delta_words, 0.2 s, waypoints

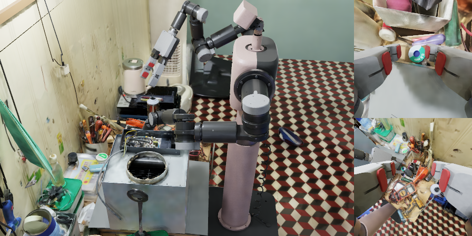R -152 948 1727, -48 82 -32, -38 13 91, 106. L -216 1293 1542, -27 86 44, 96 28 4, 74. Camera 1344, 0 56 83, 100 0 0

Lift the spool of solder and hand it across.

R right 0 L left 2 down 1 away 1 tipaway 0 open 1
